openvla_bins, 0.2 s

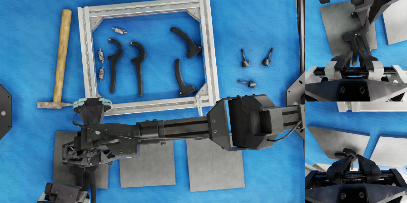R -147 151 794, -11 38 92, 99 -7 15, 15. L -196 237 801, 8 -37 93, 98 22 0, 16. Camera 836, 1 -3 -100

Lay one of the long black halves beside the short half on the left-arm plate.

128 128 128 128 128 128 0 128 128 128 128 128 128 0
